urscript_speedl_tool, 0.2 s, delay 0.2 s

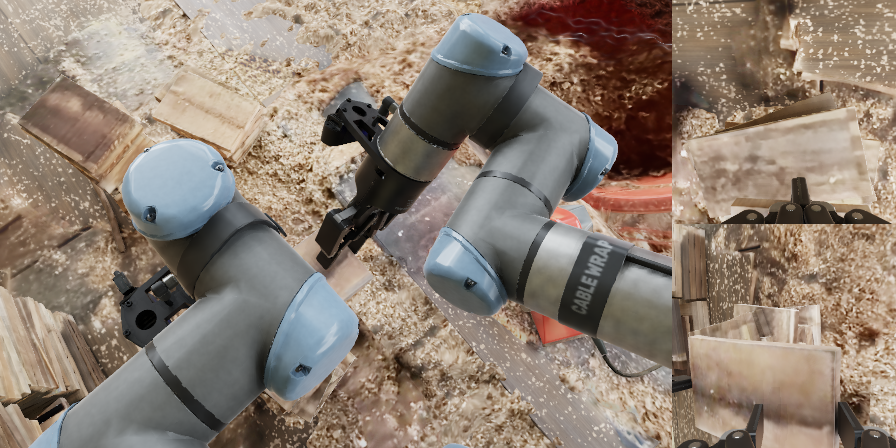R 1 631 209, -43 82 -38, 64 57 51, 53. L -109 631 116, 1 99 -13, -63 11 77, 0. Camera 811, 0 93 37, 100 0 0

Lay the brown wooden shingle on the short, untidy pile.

speedl(in_tool([-0.008, -0.036, 0.019, 0.03, 0.00, 0.04]), a=5) # right
rq_move(104) # right
speedl(in_tool([0.039, -0.010, -0.001, 0.02, 0.04, -0.01]), a=5) # left
rq_move(255) # left
